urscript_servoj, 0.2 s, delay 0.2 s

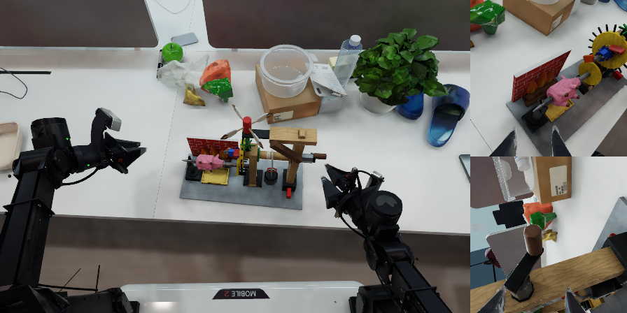R joints 5 50 15 18 -18 94, 304 -220 161, 88 38 -28, -33 6 -94, 41. L joints 13 81 71 -46 54 35, 352 236 244, 49 -71 -51, -70 -66 26, 25. Camera -20 -14 863, 48 3 -88, -2 -100 -4
servoj([0.0951, 0.8648, 0.2697, 0.3115, -0.3064, 1.6431]) # right
rq_move(136) # right
servoj([0.2278, 1.4198, 1.2403, -0.8093, 0.9455, 0.6033]) # left
rq_move(183) # left

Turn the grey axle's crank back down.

servoj([0.0140, 0.7403, 0.2594, 0.1738, -0.3868, 1.6097]) # right
rq_move(133) # right
rq_move(179) # left
